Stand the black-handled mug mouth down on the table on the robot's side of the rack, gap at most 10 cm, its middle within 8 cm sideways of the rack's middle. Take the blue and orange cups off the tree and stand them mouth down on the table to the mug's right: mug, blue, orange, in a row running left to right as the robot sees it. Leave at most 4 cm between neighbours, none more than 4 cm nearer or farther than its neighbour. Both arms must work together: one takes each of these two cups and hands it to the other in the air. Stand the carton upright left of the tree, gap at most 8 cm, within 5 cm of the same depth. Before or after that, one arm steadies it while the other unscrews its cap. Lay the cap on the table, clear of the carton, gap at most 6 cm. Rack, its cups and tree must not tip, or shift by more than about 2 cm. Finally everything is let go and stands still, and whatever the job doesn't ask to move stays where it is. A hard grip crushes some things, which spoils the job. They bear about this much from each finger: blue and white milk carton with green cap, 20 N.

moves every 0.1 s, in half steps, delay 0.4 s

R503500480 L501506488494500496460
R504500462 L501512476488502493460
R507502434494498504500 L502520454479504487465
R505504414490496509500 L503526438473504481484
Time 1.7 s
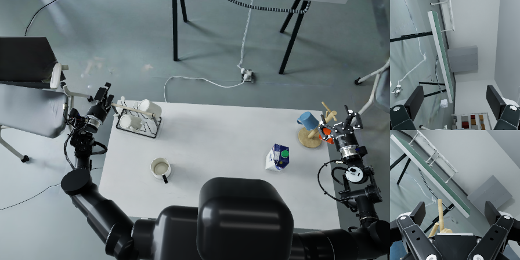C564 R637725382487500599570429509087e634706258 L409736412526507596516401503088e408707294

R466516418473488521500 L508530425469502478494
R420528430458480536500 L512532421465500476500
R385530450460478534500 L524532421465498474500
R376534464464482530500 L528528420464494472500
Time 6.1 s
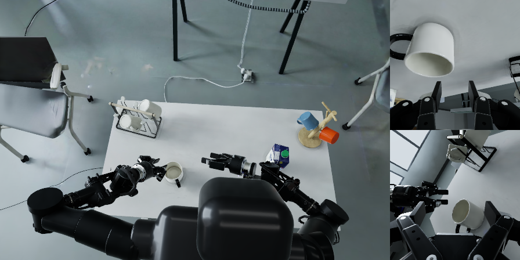C564 R509756340410530532543576549087e612730277 L464776339543577547426500567042e395693276

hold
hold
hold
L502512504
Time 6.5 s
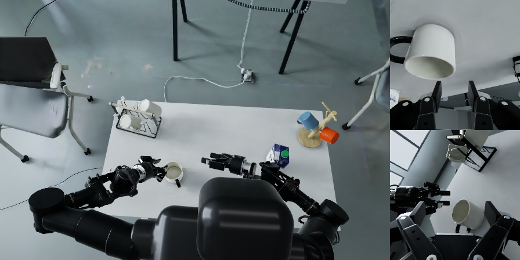C564 R509756340410530532543576549087e612730277 L465777339544577547427500569042e395694277

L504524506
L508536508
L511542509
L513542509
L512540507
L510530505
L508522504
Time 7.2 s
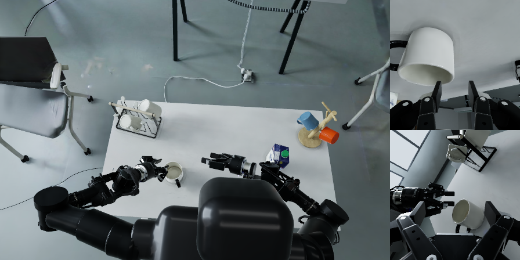C564 R509756340410530532543576549087e612730277 L466783341544577547427499569042e397698279

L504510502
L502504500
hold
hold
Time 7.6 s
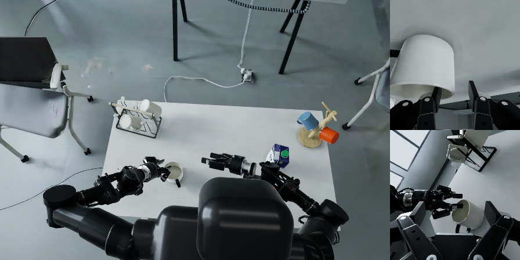C564 R509756340410530532543576549087e612730277 L468789342544577547427499569042e399703281

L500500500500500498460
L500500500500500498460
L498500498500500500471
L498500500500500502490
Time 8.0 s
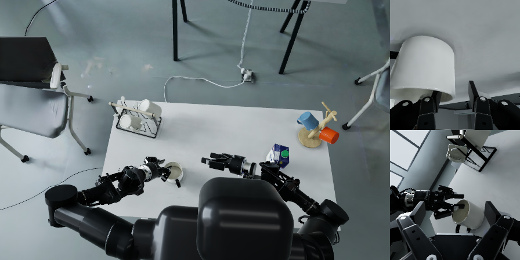C564 R509756340410530532543576549087e612730277 L468790342544577547427500569042e399704281

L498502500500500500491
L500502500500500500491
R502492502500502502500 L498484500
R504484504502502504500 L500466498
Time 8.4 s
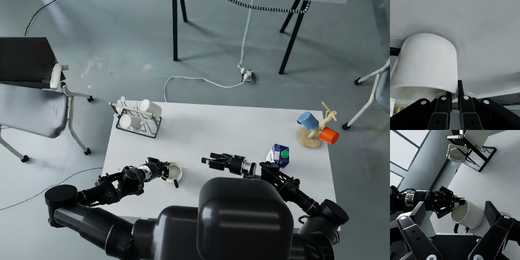C564 R509756340410530532543576549087e612730277 L468790342544576547427500569010e399704281

R512472507504506506500 L514432507514520497491
R519462509504508508500 L527412513528542497491
R520462507504508508500 L541408520538552496491
R522466507504506508500 L557410523540556496491
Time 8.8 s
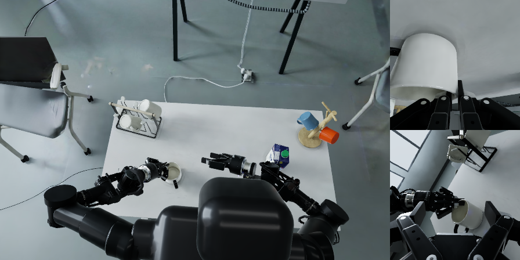C564 R509755340410529532542576549087e612730276 L467789341544577546427500568010e398703281

R512474507502506506500e514490495 L571410522540560494491
R505480510502506506500e506494500 L573408526542560494491
R496490506 L571410526540556494491
R492498504 L569412524538554494491
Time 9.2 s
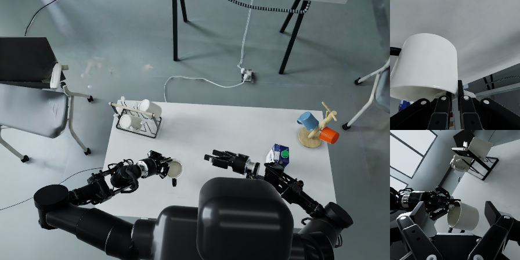C564 R512749341410524537540577550087e615729274 L474773343559567544451486586010e397696280

R494500504 L561420521534550494491
L553428519532544494491
L541442516526534495491
L535450512520528495491
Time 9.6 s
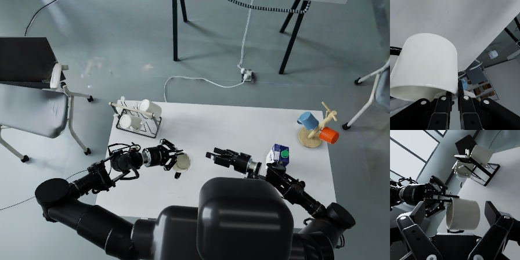C564 R512746343410520539539578549087e616729274 L489755347579554529493460591010e399695286

L526462509514520497491e518482529
L520468507512514497491e513476523
L512480503508508498491
L506486504
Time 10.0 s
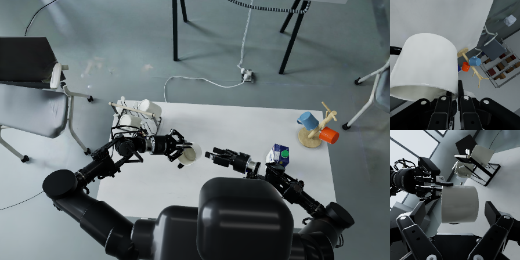C564 R512746343410520539539578549087e615729274 L497744349586548516515445582010e403695292

L504494500
L504494500
L504492500
L504492500
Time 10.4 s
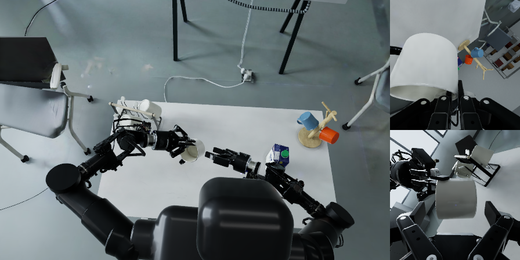C564 R512745343410520539539578549087e615729274 L499741350588546513519441578010e405693295

L504494500
L502496500
L502496500
hold
hold
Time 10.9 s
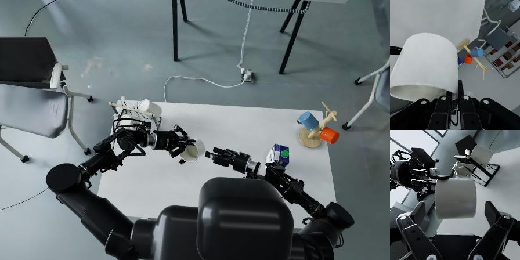C564 R512745343410520540539578549087e615729274 L500741350588546513519441578010e405692295

hold
hold
R492502504506506504500
R482506509510510507500
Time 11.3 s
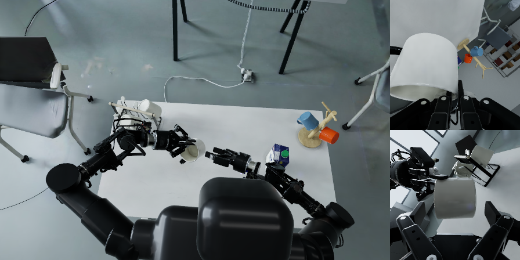C564 R512745343410520540539578549087e614730274 L500740350588546513519440578010e405692295

R466512508504506506500
R461512512502504504500
R459506516
R461506516
R471502514
R478502509
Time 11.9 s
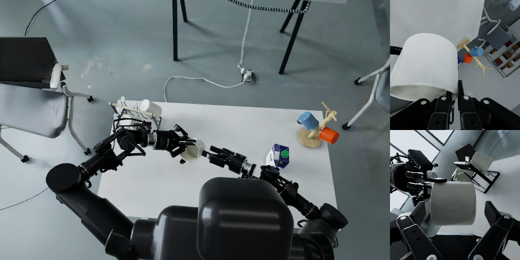C564 R508747346412515545540576551087e611733274 L500740350588545513519440578010e405692295

R490502503
R496502500
hold
hold
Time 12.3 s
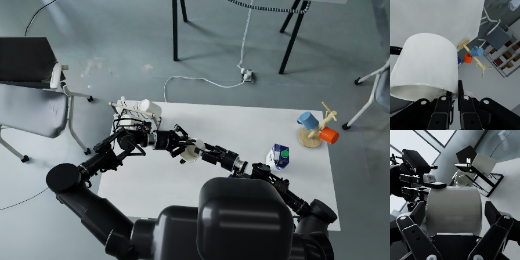C564 R501748349412514546539576551087e605735278 L500740350588545513519440578010e405692295

hold
hold
R498500498500500500460
R500500498500500500460
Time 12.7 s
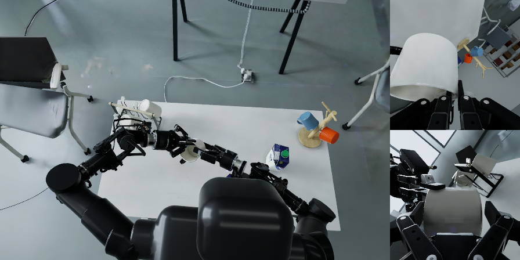C564 R500748349412514546539576551087e604735278 L500740350588545513519440578010e405692295

R500500498500500500460
R500500500500500500460
R500500500500500500460
R500500500500500500460
hold
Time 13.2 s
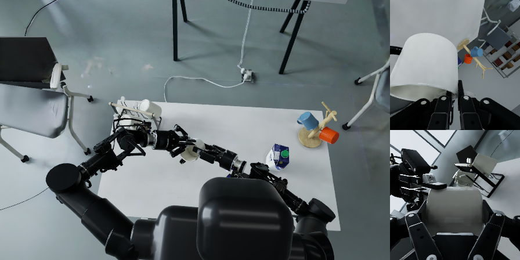C564 R500748349412514546539576552075e604735278 L500740350588546513519440578010e405692295

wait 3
L500500500500500500533
L500500500500500500533
L498504500498500502526
L498506500498500502508
L498506502
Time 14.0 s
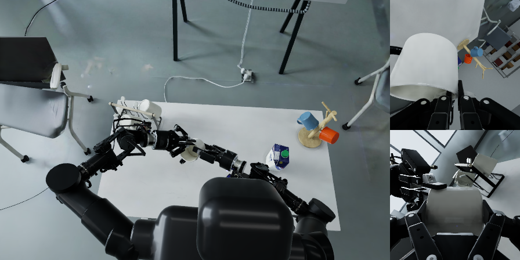C564 R500748349412514546539576552075e604735278 L500740350588545513519440578015e405692295

L498504502
L498504500
L490494495
L480486491
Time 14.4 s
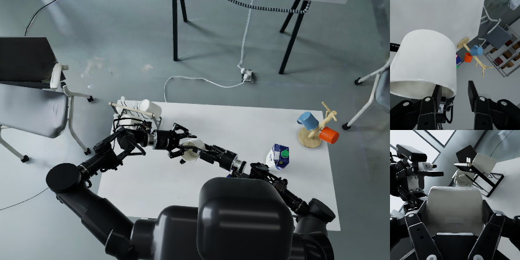C564 R500748349412514546539576551075e604735278 L500740350588545513519440578041e405692295

R500500498514496497490 L467474490
R500500496528494493490 L461468488
R500502494551488487490 L459466488e483456473
R499500490569484482490 L459466488e485452473
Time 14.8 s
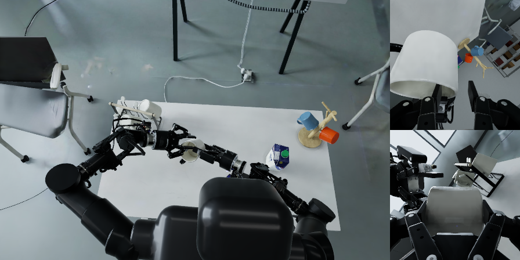C564 R500748349412514546539576552075e604735278 L499740349588546512520441578041e404691295

R501506490579482480490 L466472494507502510500
R499504490583480480490 L476478497509508518500
R499506490585480477490 L486488501509512520500
R497502490585480477490 L492492508509512522500
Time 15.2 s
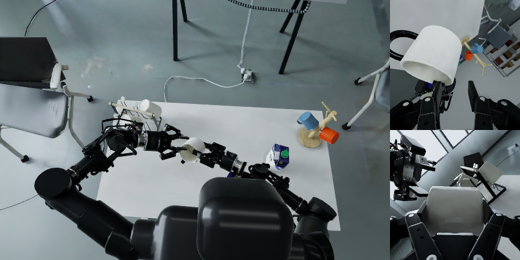C564 R500748348409506542539549578075e605734280 L491733346588546512520441579041e401685290

R497502490585480479490 L499498510511514523500
R497500490585480479490 L505492516513516525500
R498500492585480479490 L507496518513516525500
R498498492585480481490 L509496520513516525500
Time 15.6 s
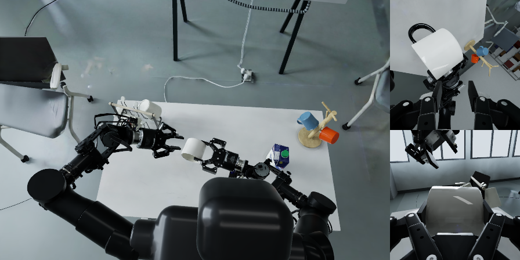C564 R500748345404499529529487595075e604731285 L487732345582557509533442574041e402678290

R498496492581482484490 L507500522514518531500
R498494494579482484490 L507500526516522537500
R498492496577482484490 L508496530518526541500
R498490496573482486490 L508496530518526543500
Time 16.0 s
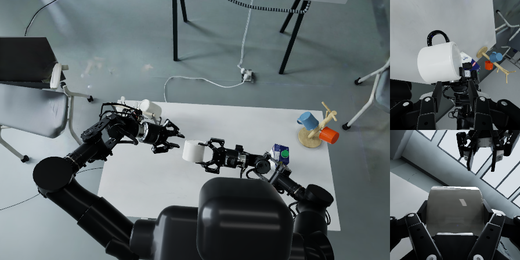C564 R500750342401502512507429570075e602728290 L487733348571570506550444566041e410666296

R498490494565484489490 L507498524516524539500
R496488494560486491490e513470521 L507502518514522533500
R496488496548490491490e517462523 L505506512511516527500
R500496494542490490490 L504508508509514524500e564474501
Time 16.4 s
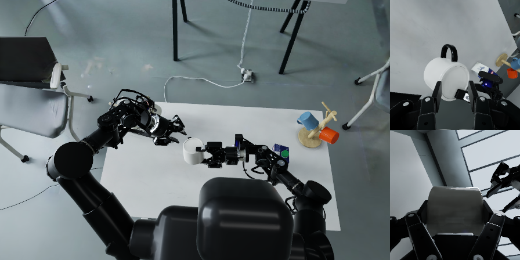C564 R500751340401512502488403520075e601726293 L487734354549587505574455550041e424654301

R500496494530492494490 L502508504505510516500e556478499
R500494496520494499490 L502506502505506512500
R498494498510498499490 L502504502502504506500
R498494500
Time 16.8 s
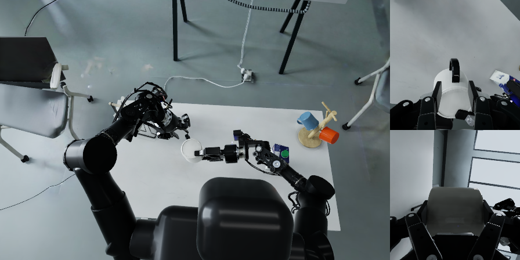C564 R499751339402521499480404482075e602723296 L488735356532595507587468538041e438647304

R498494500
R500494502
R500494502e500492506
R500494502
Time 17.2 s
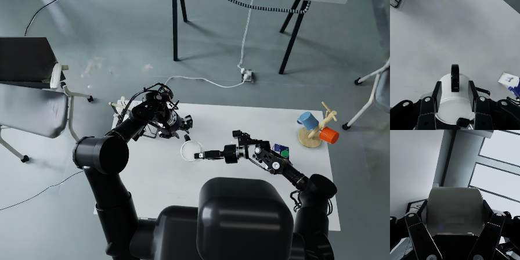C564 R499750338403523499479406474075e603721296 L488736357527596508590472534041e444645303

hold
hold
hold
hold
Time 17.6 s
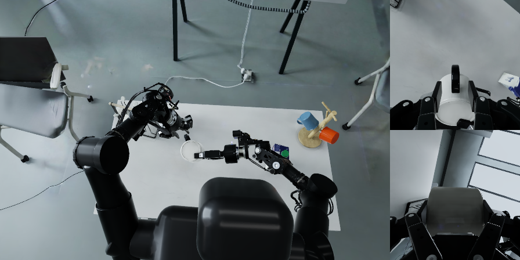C564 R499750338402522499479406474075e603721297 L488736357527596508590472534041e444645304

hold
L504516502500496500500
L508532504500494498500
L512548501
L512556501e541512516
L514556501e547512516
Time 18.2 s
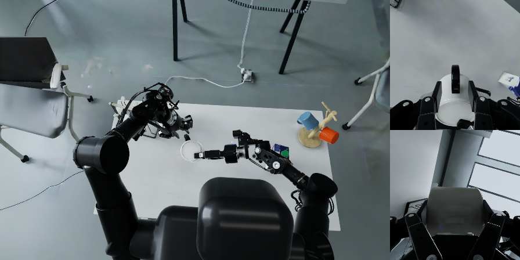C564 R499750338402522499479406474075e603720297 L489737357527596509589472535041e445646304

L510550501
L510538503
L506530502
L504516502
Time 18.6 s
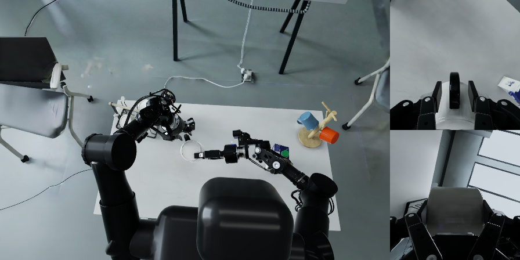C564 R499750338402522499479406474075e603720297 L491747358528596508588471536041e449649307

L502506500e512500499
Le510496497
hold
hold
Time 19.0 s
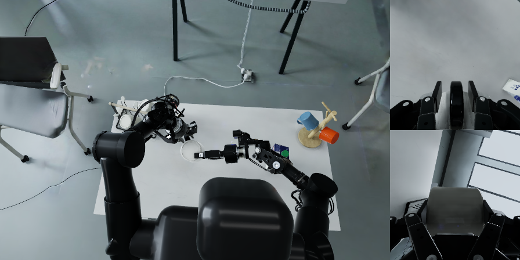C564 R499750338402522499479406474075e603720297 L493753358528596508589471536041e453651310

hold
L500498502500500500460
L500498500500500500460
L498500500500500500471
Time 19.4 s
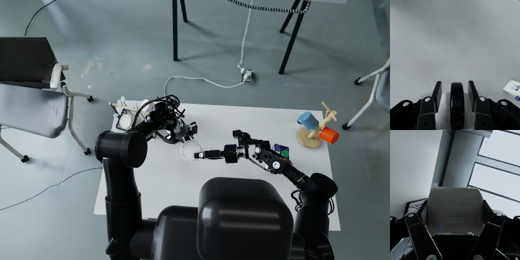C564 R499750338402522499479406474075e603720297 L493753358528596508589471536041e454651310

L500500500500500500485
L500500500500500500485
L500500500500500500485
hold
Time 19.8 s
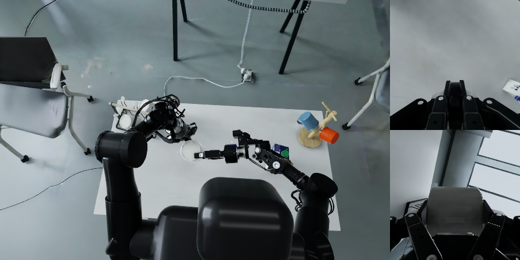C564 R499750338402522499479406474075e603720297 L493753358528596508589471536016e454651310

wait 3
R500500500500500500514
R500500500500500500513
R500500500500500500511
R500506498
R500504498
R500504498
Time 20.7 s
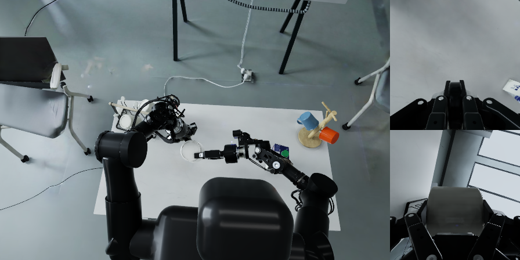C564 R499749339402521499480406474084e603720297 L493753358528596508589471536016e454651310

hold
R518498499
R536494500
R558492501502500494500 L490506499498488498490
R568488502505502488500 L478514495498476498490
R593492517516508465500 L453526490494456496490
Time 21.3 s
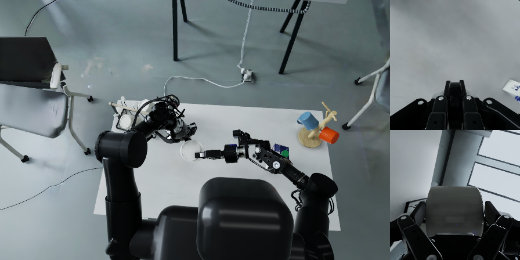C564 R500749339402521499480406474087e605719296 L493753358528596508589471536016e454651310

R612498526527510446500 L441532485492442494490
R620500538531510442500e565400485 L431538484490434493490e468500496
R622506544529510444500e549406485 L431542482488430493490
R627512549527510446500 L425542482488428495490
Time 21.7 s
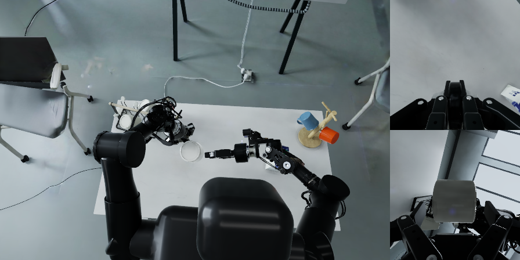C564 R514749340406534503467410470087e614712294 L489756357528595511580471552016e451651309

R625512549525510451500 L425542478490430493490
R623512548526510453500 L423540478490430493490
R623512548524508453500 L421540476488430493490
R625512546524508455500e513456483 L419538478488430493490e433526491
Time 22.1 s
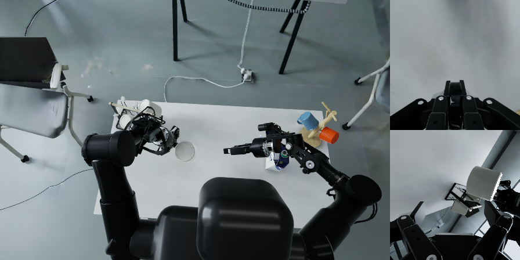C564 R536750347424563518437435459087e624698290 L477763355526595517549472582016e446651309

R625510546524508455500e511458483 L417538476488430493490e431528488
R626508543524508455500 L419538476489428491490
R622506544524508457500 L417538476490428493490
R624508542524508457500 L415538474488428493490
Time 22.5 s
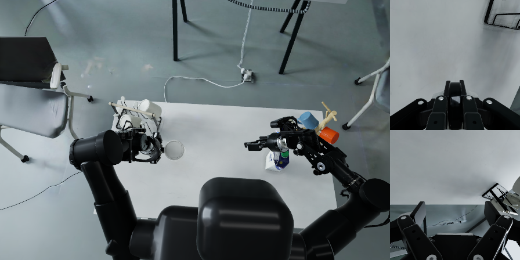C564 R565753359454581537415473455087e628689286 L459772351520596522495479598016e435655308

R624506542524508455500 L419538476490430493490
R620510540524508455500 L423540480490432495490
R616512540524508457500 L431542482490434495490
R600518537522508459500 L449542487492442494490e468540492
